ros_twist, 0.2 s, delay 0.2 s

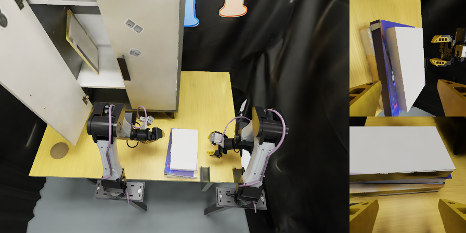R 263 -145 124, 11 81 -57, 99 -8 8, 73. L 275 116 165, 18 -84 -51, -7 -52 85, 71. Camera -130 30 1160, 47 1 -88, 6 -100 2

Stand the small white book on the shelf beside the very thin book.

right_twist: {linear: {x: -0.018, y: 0.015, z: -0.030}, angular: {x: 0.01, y: 0.07, z: 0.06}}
right_gripper: {position: 0.073}
left_twist: {linear: {x: -0.018, y: -0.016, z: -0.018}, angular: {x: -0.02, y: 0.09, z: -0.05}}
left_gripper: {position: 0.072}
